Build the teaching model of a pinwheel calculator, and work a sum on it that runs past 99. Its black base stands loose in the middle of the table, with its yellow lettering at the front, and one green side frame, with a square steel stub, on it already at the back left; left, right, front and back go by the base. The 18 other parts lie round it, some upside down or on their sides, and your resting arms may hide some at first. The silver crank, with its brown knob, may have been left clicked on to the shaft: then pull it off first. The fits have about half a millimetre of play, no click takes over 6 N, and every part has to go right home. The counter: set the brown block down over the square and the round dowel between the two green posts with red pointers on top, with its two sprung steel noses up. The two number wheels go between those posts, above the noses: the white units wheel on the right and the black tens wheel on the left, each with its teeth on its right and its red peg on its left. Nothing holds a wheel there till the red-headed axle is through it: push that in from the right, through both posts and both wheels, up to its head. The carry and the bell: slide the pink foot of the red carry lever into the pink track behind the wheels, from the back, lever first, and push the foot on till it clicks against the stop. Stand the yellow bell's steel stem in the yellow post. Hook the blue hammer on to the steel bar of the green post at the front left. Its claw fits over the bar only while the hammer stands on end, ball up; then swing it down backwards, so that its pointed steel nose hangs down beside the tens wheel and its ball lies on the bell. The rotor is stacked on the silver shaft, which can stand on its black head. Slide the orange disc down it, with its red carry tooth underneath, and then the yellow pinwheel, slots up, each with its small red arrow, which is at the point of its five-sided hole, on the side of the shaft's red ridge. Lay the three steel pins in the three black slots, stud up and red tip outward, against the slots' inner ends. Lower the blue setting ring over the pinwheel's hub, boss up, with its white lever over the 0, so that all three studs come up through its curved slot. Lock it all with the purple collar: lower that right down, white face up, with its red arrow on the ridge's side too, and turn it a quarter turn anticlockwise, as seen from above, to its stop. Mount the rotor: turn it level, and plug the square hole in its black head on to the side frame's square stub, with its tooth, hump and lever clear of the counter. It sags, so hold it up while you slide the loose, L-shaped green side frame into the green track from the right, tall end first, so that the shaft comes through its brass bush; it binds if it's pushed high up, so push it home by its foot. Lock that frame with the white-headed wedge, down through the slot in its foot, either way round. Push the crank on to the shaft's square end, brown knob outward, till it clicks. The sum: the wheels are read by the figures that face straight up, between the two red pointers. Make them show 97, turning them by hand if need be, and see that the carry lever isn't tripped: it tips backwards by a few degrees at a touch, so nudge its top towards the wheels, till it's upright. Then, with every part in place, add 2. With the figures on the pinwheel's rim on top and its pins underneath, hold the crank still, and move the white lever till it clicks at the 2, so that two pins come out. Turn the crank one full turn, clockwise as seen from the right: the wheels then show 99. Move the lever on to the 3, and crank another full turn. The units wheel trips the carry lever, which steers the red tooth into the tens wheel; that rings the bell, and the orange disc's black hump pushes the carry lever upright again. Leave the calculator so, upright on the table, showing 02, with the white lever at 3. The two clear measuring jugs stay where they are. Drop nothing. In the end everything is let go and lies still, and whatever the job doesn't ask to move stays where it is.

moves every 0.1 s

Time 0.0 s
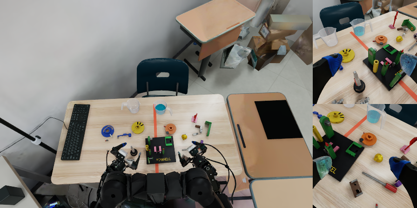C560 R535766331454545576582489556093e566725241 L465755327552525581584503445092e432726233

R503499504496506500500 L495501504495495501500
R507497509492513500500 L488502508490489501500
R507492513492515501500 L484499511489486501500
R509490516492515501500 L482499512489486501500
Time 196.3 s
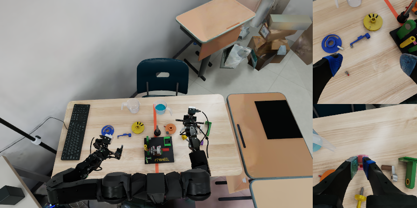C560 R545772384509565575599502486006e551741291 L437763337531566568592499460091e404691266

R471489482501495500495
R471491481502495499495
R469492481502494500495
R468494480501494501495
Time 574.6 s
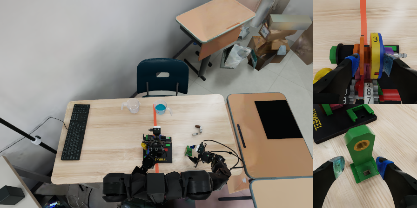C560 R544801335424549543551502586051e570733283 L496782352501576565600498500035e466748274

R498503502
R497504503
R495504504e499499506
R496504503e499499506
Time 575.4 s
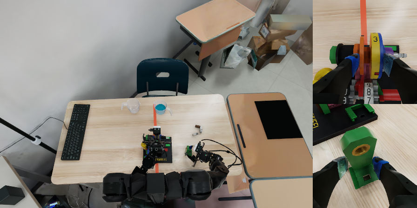C560 R541803336425550543550501586038e568733286 L496782352501576565600498500035e466748274

R500499501500500500483
R501500500500500500487
R500500499500500500487
R501500500500501500487
hold
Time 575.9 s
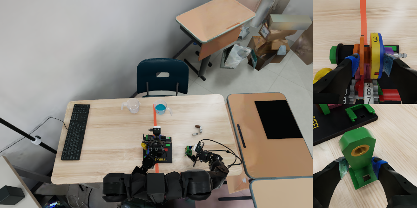C560 R541803336425550543550501586036e569733285 L496782352501576565600498500035e466748274

hold
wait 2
R498486501
R497473503500499500490
R488471511501496501490
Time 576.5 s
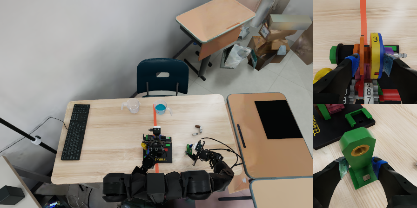C560 R541799337426551544551501586036e573730282 L496782352501576565600498500035e466748274

R477479520501495501490
R473483523500495501490
R471491525501495501490e491501523
R472502521501496501490e485503526
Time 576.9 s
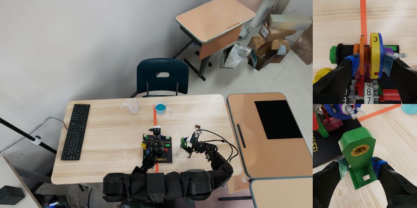C560 R531793346423550539545500589036e572729287 L496782352501576565600498500035e466748274

R476509515499496500490
R483507512
R491503509
R492505504500499499490
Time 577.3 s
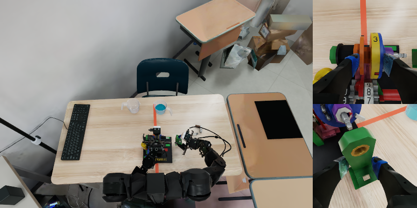C560 R525795351422551537544501590036e566731293 L496782352501576565600498500035e466748274

R492507501
R490507500
R492506501e494499509
R494504502e495498510
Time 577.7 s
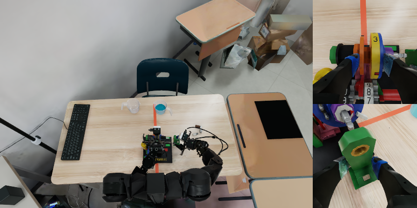C560 R522798351422551537543501590036e564732295 L496782352501576565600498500035e466748274

R494504502
R494503502
R494503502500499500490
R496502502
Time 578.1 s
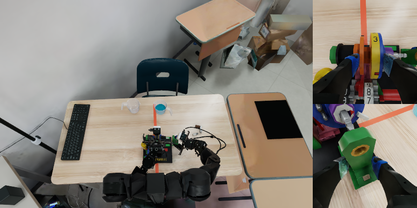C560 R519799352422551536543501590036e562733297 L496782352501576565600498500035e466748274

R498501501
hold
hold
hold
hold
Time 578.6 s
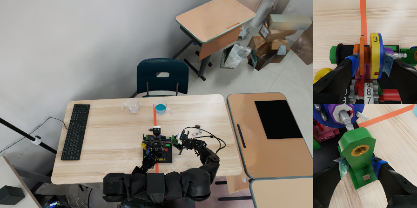C560 R519800352422551536542501591036e561733297 L496782352501576565600498500035e466748274

hold
hold
R498500501
R496501501500499501490
R495501501
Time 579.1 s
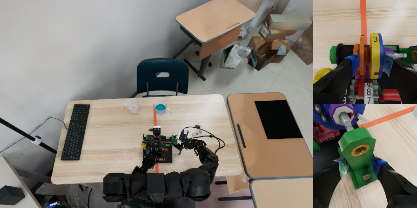C560 R518800352421551536542501591036e560733298 L496782352501576565600498500035e466748274

R496502500
R498502500
hold
hold
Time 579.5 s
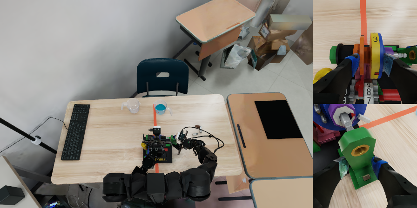C560 R517800352421551535542501591036e559733299 L496782352501576565600498500035e466748274

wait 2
R499500500
R498500499
R497500499
R496500499
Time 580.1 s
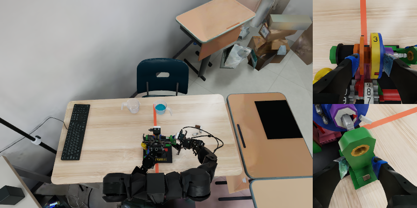C560 R516800352421551534541501591036e559733299 L496782352501576565600498500035e466748274

R497501499
R496501499
hold
hold
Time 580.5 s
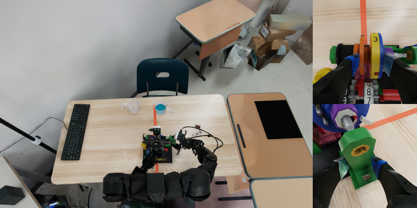C560 R515800352421551534540501591036e559733299 L496782352501576565600498500035e466748274

hold
hold
hold
hold
R498499501
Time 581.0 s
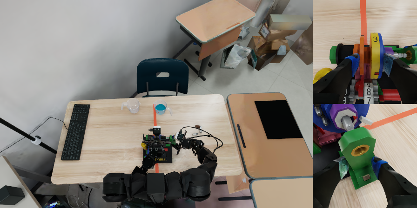C560 R515800352421551534541501591036e559733299 L496782352501576565600498500035e466748274

R496500501
R494500500501501501490
R494500500
R494499501
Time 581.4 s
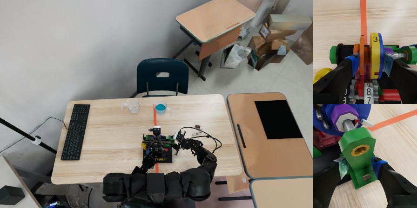C560 R514800352421550536542501591036e559734298 L496782352501576565600498500035e466748274

R493500500
R491500500
R489500500 Le495500503
R488500500 Le495500504
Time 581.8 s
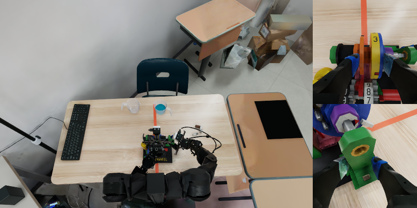C560 R513800352422551536542501591036e559734298 L496782352501576565600498501035e465748274

R488500500
R489500499
R494500499
hold
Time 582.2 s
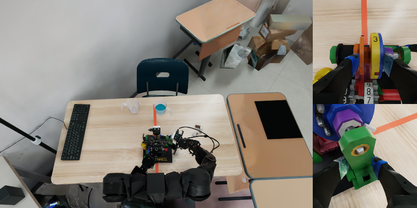C560 R510800352421550536542501591036e558734298 L496782352501576565600498501035e465748275

hold
R497500499
R495500499500500501490
R493499500
